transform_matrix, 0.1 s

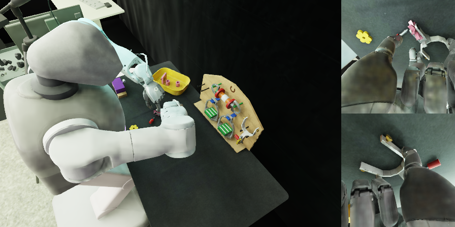R 445 43 17, -1 -1 -100, -84 -55 1, 70, tips -59 -57 202, -58 -142 201, -27 -79 96, -7 -82 91, 12 -87 82. L 377 124 72, -1 1 -100, 56 -83 -2, 27, tips -51 76 195, -49 112 194, -26 79 97, -7 82 92, 11 86 82. Camera 86 -554 926, 32 54 -78, 86 -51 0
right matrix: 0.549 -0.836 -0.009 0.445 -0.836 -0.549 -0.006 0.043 0.000 0.011 -1.000 0.017; gripper: 0.070; thumb: -0.059 -0.057 0.202; index: -0.058 -0.142 0.201; middle: -0.027 -0.079 0.096; ring: -0.007 -0.082 0.091; little: 0.012 -0.087 0.082
left matrix: 0.828 0.561 -0.014 0.377 0.561 -0.828 0.009 0.124 -0.007 -0.016 -1.000 0.072; gripper: 0.027; thumb: -0.051 0.076 0.195; index: -0.049 0.112 0.194; middle: -0.026 0.079 0.097; ring: -0.007 0.082 0.092; little: 0.011 0.086 0.082

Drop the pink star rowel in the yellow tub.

right matrix: 0.549 -0.836 -0.010 0.444 -0.836 -0.549 -0.006 0.043 0.000 0.012 -1.000 0.017; gripper: 0.027
left matrix: 0.828 0.561 -0.012 0.380 0.561 -0.828 0.005 0.125 -0.007 -0.011 -1.000 0.073; gripper: 0.030; thumb: -0.050 0.077 0.194; index: -0.049 0.111 0.194
